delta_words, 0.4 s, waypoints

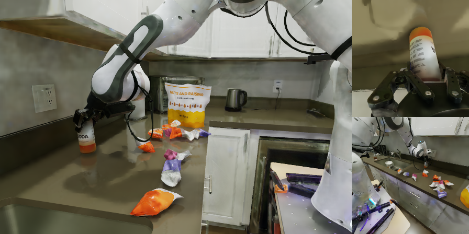R -341 205 701, -53 82 22, -37 0 -93, 59. Camera 307, 0 22 98, 100 -2 0

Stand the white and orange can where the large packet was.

R right 7 up 16 near 2 tipleft 1 close 40
